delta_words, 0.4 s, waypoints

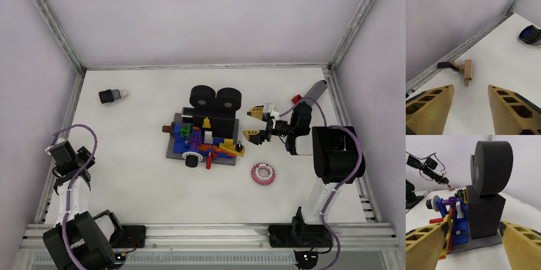R 145 833 523, -96 9 27, 28 5 96, 79. L -464 878 404, -43 69 58, 74 -11 67, 55. Camera 966, -2 87 49, 100 2 0

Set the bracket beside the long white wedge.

R right 0 open 1 L left 1 down 15 near 10 tipright 2 open 1
